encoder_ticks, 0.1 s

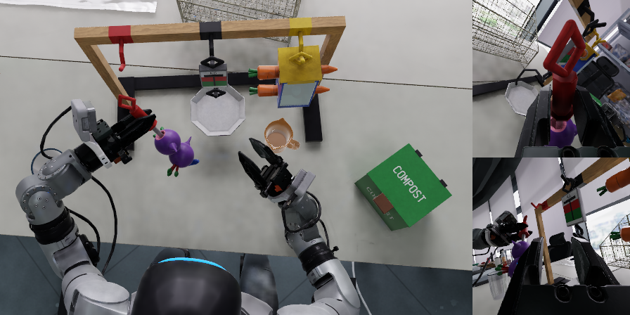R joints -23 -30 37 11 66 -41 43, 295 -44 165, 50 66 56, 86 -48 -20, 28. L joints -31 34 35 -14 -88 75 -5, 322 132 215, 69 -72 -4, -55 -56 62, 18. Camera 86 -43 927, 24 2 -97, 10 -100 0
1781,1706,2467,2176,2796,1582,2534,28,1692,2432,2445,1885,1051,2905,1990,18

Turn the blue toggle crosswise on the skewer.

1781,1706,2467,2176,2796,1582,2534,28,1650,2523,2428,1872,1043,2925,2029,1
